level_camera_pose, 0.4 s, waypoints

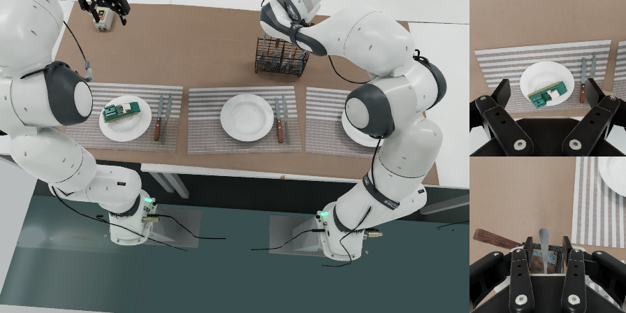R 286 832 761, 52 85 0, -1 0 -100, 42. L -408 731 746, -2 99 -12, 99 0 -13, 88. Camera 1022, 0 94 35, 100 -1 0
R571708440552585500499500400042 L398683437498599488599500487088

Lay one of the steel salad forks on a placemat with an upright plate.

R576715441552585499498500400042
